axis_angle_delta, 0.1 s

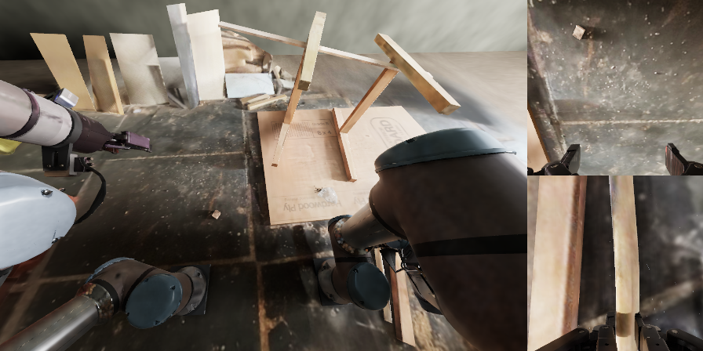R 117 -551 21, -1 0 -100, 30 95 0, 21. L 372 365 435, 46 -1 -89, -1 100 -1, 88. Camera 71 16 771, 51 -5 -86, -5 -100 3

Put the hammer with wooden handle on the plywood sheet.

right position: 0.5 -0.2 2.7; rotation: 0.89 -0.29 0.34 0.1; gripper: 0.0
